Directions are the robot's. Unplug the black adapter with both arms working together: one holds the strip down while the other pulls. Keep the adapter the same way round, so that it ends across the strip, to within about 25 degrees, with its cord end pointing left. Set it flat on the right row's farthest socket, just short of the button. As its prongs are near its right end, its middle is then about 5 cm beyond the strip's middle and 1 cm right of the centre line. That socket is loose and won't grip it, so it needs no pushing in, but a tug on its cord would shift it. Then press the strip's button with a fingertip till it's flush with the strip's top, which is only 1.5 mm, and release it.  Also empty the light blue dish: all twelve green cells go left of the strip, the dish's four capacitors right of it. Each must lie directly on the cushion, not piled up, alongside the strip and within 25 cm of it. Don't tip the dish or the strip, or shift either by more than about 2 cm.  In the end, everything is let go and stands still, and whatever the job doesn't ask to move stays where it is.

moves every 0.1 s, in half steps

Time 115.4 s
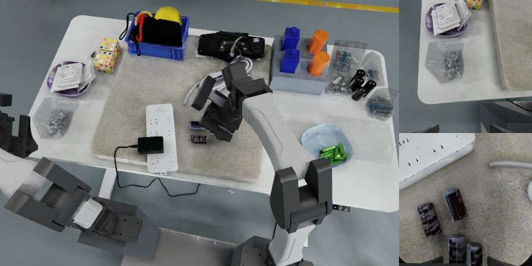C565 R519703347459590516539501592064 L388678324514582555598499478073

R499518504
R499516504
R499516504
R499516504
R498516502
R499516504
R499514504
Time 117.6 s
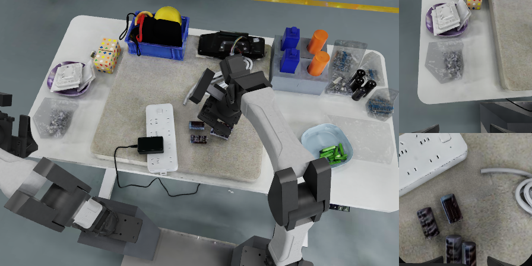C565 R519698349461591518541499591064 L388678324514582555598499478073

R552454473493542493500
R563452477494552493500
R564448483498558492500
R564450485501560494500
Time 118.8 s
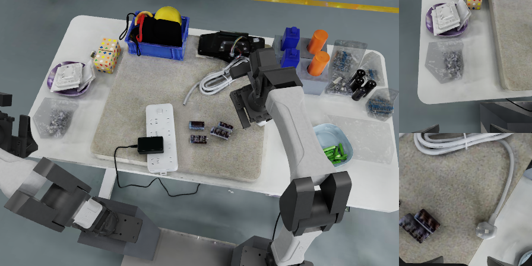C565 R543691347494595529594495533064 L388678324514582555598499478073

R565474491504560491500
R563480489502560491500
R563482487502560491500
R563486489502560491460
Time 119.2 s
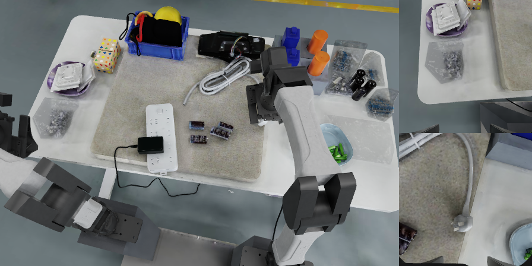C565 R551691346508595529599491505057 L388678324514582555598499478073

R563490489500560492460
R563496491500560492466
R563502491498560492488
R562510491496560493509
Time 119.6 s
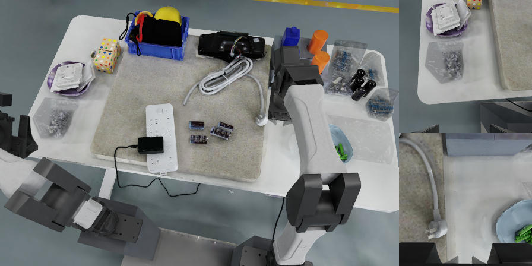C565 R560691346519594527596487477018 L388678324514582555598499478073

R561512489494560493500
R559510490496560491500
R559508490496560491500
R559506488496560491500
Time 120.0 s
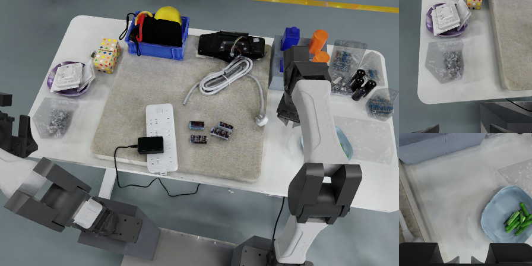C565 R567693347529594519587483454017 L388678324514582555598499478073

R561508487496560493500
R560508485496560493500
R558508484496560491500
R556508484496560491500
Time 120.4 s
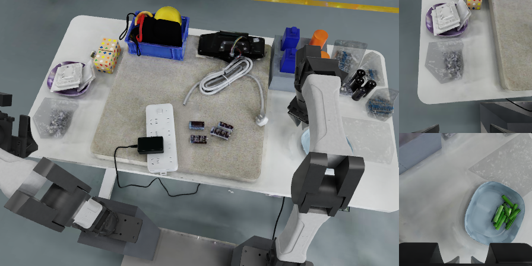C565 R577696347537593507567479429017 L388678324514582555598499478073

R556510484496558491500
R556512482494560493500
R557512480494560493500
R555514478496560493500
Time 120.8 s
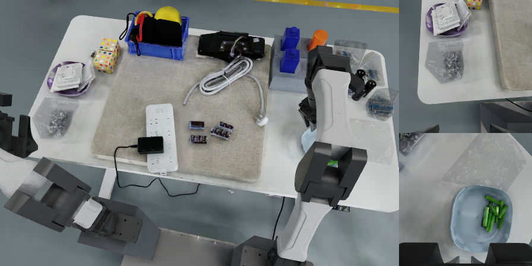C565 R585698347541591495543476413017 L388678324514582555598499478073

R552516475498558490500
R552520473496544493500
R550522475497528495500
R548522478496516499500
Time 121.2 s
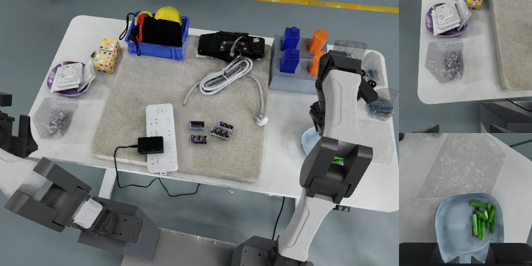C565 R592702344542590486523474406017 L388678324514582555598499478073

R535520481496508499500
R529522482
R523522483
R521520485
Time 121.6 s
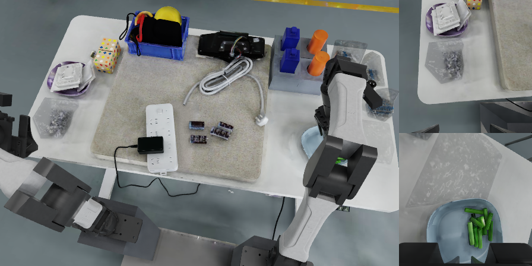C565 R596705342542589484520473406017 L388678324514582555598499478073

R523514485
R523512485
R521510485
R521506485
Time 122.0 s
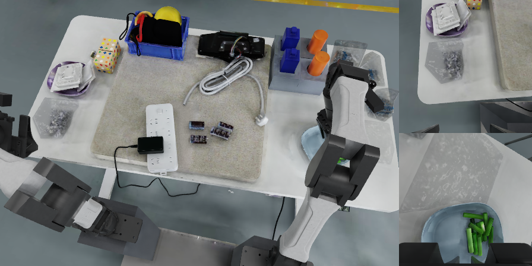C565 R598708342542589483520473406017 L388678324514582555598499478073

R520502486
R514498487
R510494488
R508490490
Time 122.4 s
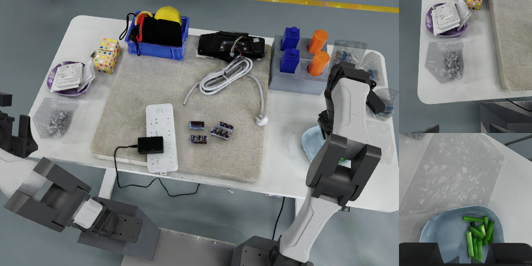C565 R599709341542589483520473406017 L388678324514582555598499478073

R508490488
R508490488
R508490488
R507490486
R508490488
R508490488
R507490486
R507490486
R507490486
R507490486
R507490486
R506490489
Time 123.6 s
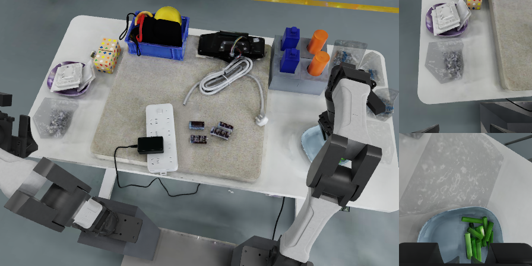C565 R600709341541589482521472406017 L388678324514582555598499478073

R505488493
R502488498
R500490500
R500494500
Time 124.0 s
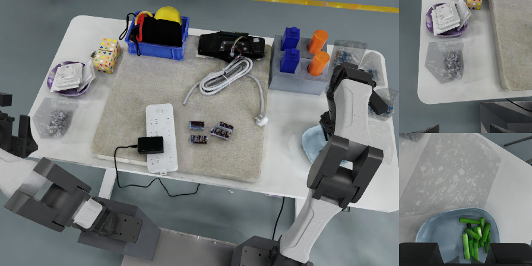C565 R600708340542589483521472406017 L388678324514582555598499478073

R498496500
R498496500
R498496500
R498496500
R500496498
R498496500
R499500494498500500500
R500504488496502501500
R499504486
R500508488495502503500
R500512492
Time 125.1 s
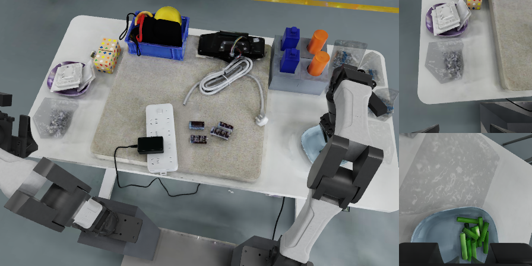C565 R600709339541589481521471407017 L388678324514582555598499478073

R499514494495502503500
R497520495495500503500
R497524495493500504500
R497528495491500504500
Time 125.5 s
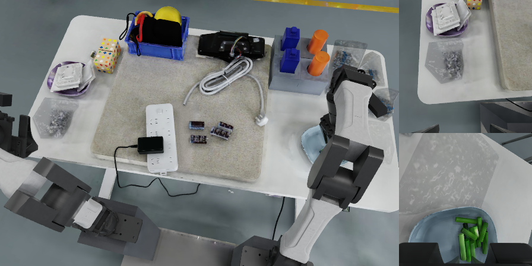C565 R600710338541589481520470407017 L388678324514582555598499478073

R497530496491500504500
R497536496489500504500
R497540496489500504500
R497544495487500507500
R497544495487500507500
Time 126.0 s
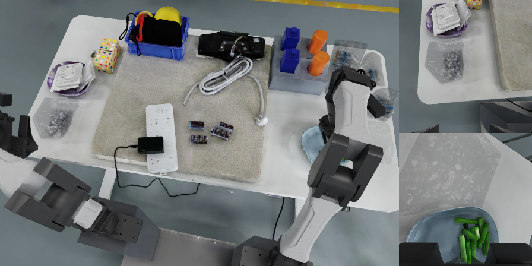C565 R600712338540589479521468407017 L388678324514582555598499478073

R497542495487500507500
R497542495487500507500
R497542495487500505500
R497540495489502504500
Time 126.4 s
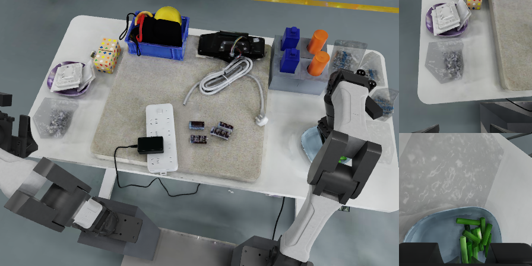C565 R600714338539589476521466408017 L388678324514582555598499478073

R497540495489502504500
R496542493489502504500
R496540493489500506500
R496542493487500507500
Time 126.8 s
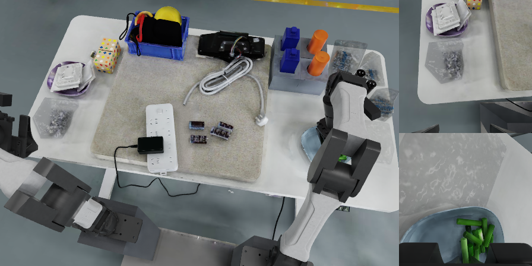C565 R600716337539589474522464409017 L388678324514582555598499478073

R496544493487502507500
R496546493487502507500
R496548493487502507500
R500500500500500500500
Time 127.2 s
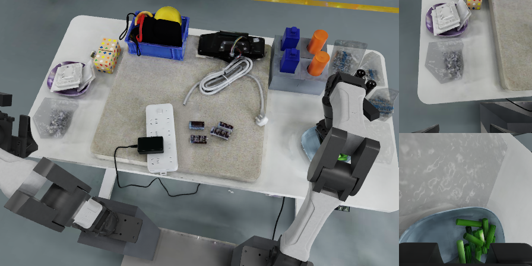C565 R600717336539588472522462410017 L388678324514582555598499478073

hold
hold
hold
R500502500500500500483
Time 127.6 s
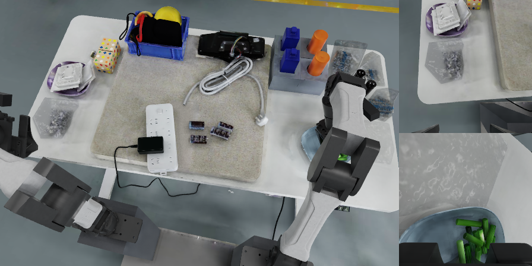C565 R600717336539588472522462410012 L388678324514582555598499478073

R500502500500500500483
R498506502500500500494
R498506500500502500494
R498506500500502500494
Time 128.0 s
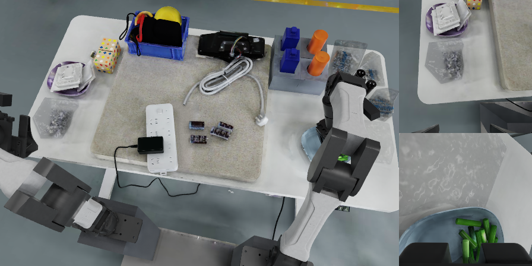C565 R600717336539588473522462410006 L388678324514582555598499478073

R498498500
R498492502504500499494
R501478504510500498494
R501466506513502495494
R497448507517500494494
R495440505519500494494
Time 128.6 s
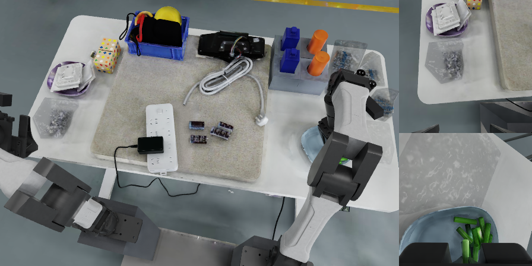C565 R600712337541588478522467408006 L388678324514582555598499478073

R478440501523490501494
R463442498524480507494
R448446496527470513494
R441448502530466514494
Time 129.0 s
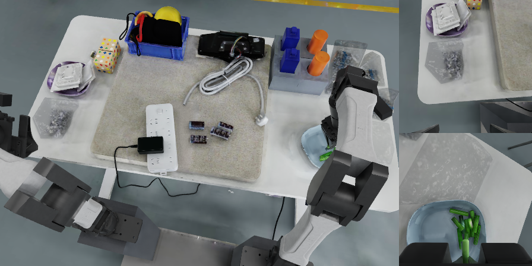C565 R597701334542590491528478407006 L388678324514582555598499478073

R438456507530462516494
R439462511530460518494
R456480515522470516494
R469494517513480512494
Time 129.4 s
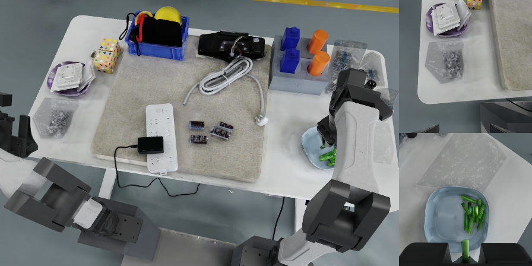C565 R591694333537592509542492410006 L388678324514582555598499478073

R480504521506488509494
R483510516502492508494
R484510511501494506494
R486510511501494506494
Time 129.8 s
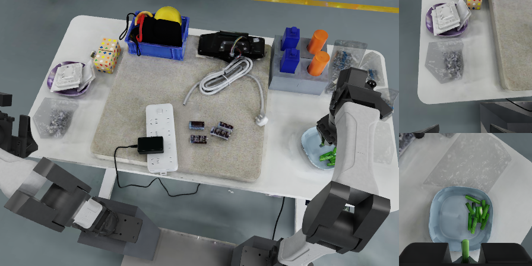C565 R590694333536592512544494411006 L388678324514582555598499478073

R486510511501496506494
R486510509499496506494
R485510507499496506494
R485510507499496506494
R485510507499496506494
R485510507499496506494
R486510509499496506494
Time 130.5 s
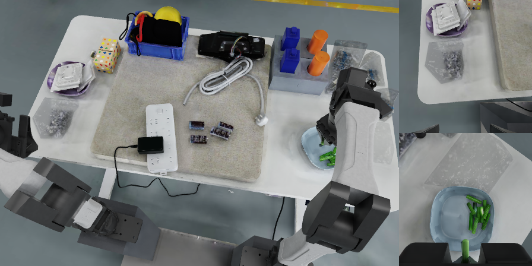C565 R590694334536593512545495411006 L388678324514582555598499478073

R487510507499496504494
R491510506
R495510505
R496508503
R496510503
R496508503
R496510503
R496510503
R496508503
R496508503
R496510503
R496508503
R472506514500488500494
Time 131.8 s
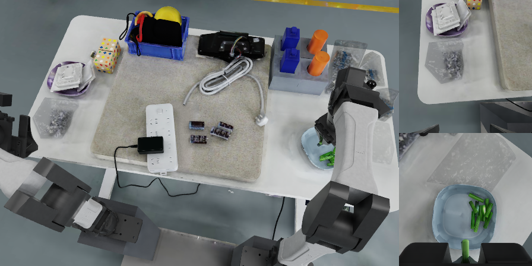C565 R589694334535593513546495411006 L388678324514582555598499478073

R448502525502478498494
R425498534505470495495
R420494537507468494494
R426490536509470492494
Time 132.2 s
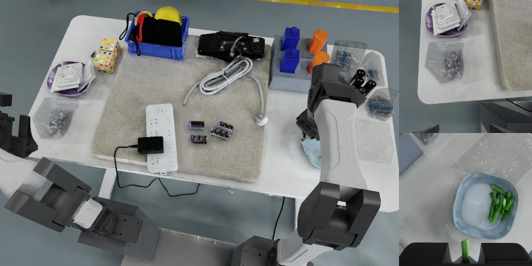C565 R576695339533593519560496420006 L388678324514582555598499478073

R430482535508470490495
R432480537510470490494
R432476539510470488494
R434472544512470489494
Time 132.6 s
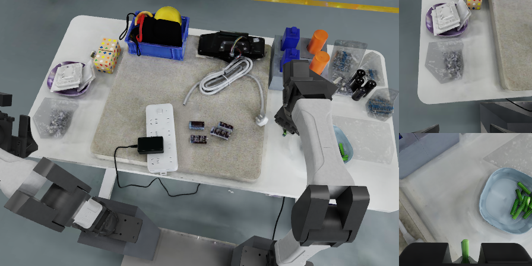C565 R563694343531591527573495432006 L388678324514582555598499478073

R432470549514470489494
R432472549514470489494
R432476545510470488494
R428480537507470486494
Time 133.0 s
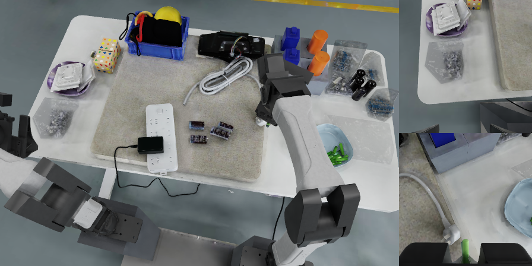C565 R550689349528588538584497446006 L388678324514582555598499478073

R425482530507472486494
R422486520508472488494
R424490520508472488495
R425492522508470488494
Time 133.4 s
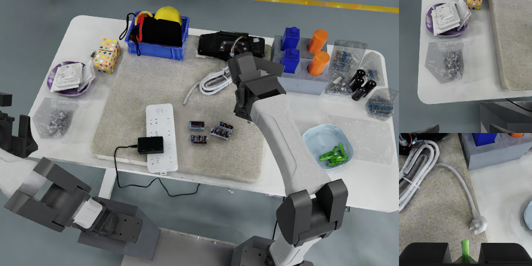C565 R536687350524586545592494462006 L388678324514582555598499478073

R421492524510470488495
R419492525510470488494
R417490525510470490494
R418490527512470489494
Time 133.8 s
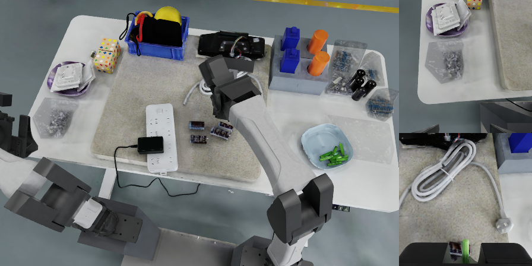C565 R522686351518584552597492479006 L388678324514582555598499478073

R418490527512470489494
R415492526512470487494
R413492526510470490494
R415492526510470490495
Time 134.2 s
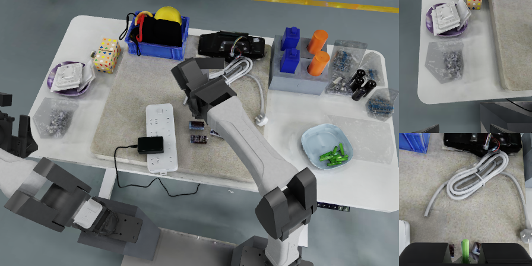C565 R507685352511581558599489496006 L388678324514582555598499478073

R417492525510470490494
R417494523510470488494
R413494522510470488494
R412496520510468488494
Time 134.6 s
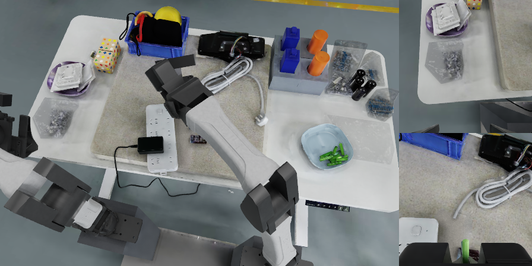C565 R493684354503578562598485513006 L388678324514582555598499478073

R414496520510468488494
R416498517510468488495
R414496520510470488495
R413500516508468488495
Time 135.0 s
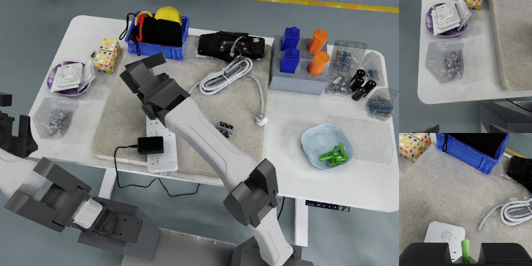C565 R478682356494575566594481529006 L388678324514582555598499478073

R415502514507468486494
R420510508507468486494
R422516506510468488495
R423532504511472492495
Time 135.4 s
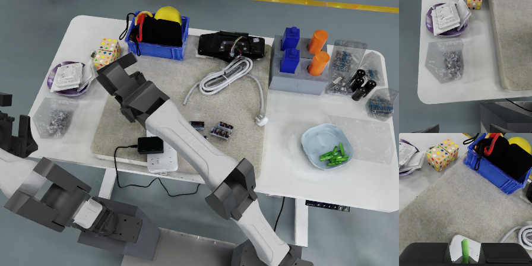C565 R466681358486571569588477541006 L388678324514582555598499478073

R420540506511476496495
R425558511508484498495
R437578513502490498495
R460572512
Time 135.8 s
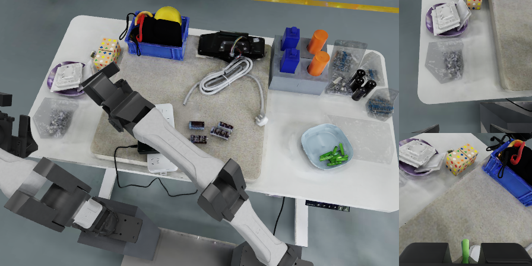C565 R455688358480569569583474550006 L388678324514582555598499478073

R474568512497500495495
R480560510497500495494
R479556508
R481546506497500496494
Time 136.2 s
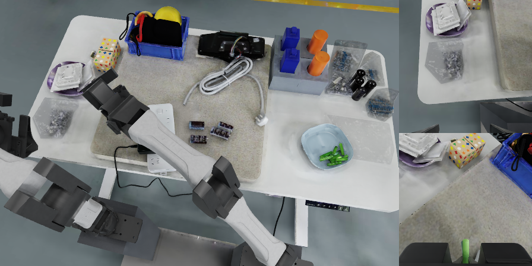C565 R453696358482571568582472551006 L388678324514582555598499478073

R483536506
R485534505498500498494
R487534505
R487530505
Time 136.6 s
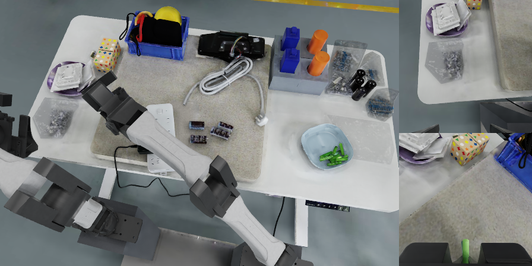C565 R452699359483572567581472551006 L388678324514582555598499478073

R489530504
R489530504
R487534505
R491538504
